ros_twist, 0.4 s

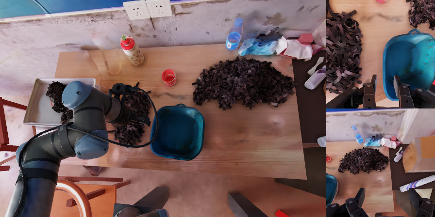R 379 -339 429, 48 -2 -88, -4 -100 0, 87. L 411 204 150, -5 -33 -94, -15 -93 34, 37. Camera 293 -4 851, 24 18 -95, 4 -98 -18

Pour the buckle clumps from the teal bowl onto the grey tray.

finished: true
